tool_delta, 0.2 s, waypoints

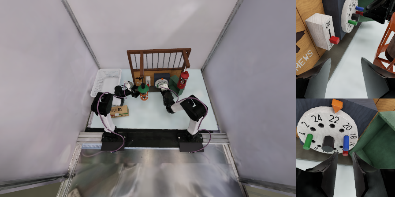R 141 823 595, -1 4 100, 94 -33 3, 27. L -93 820 571, 90 -1 44, 44 1 -90, 60. Camera 961, -2 86 50, 100 2 0

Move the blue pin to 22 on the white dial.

R502500501500501500501 L500500500500500500501
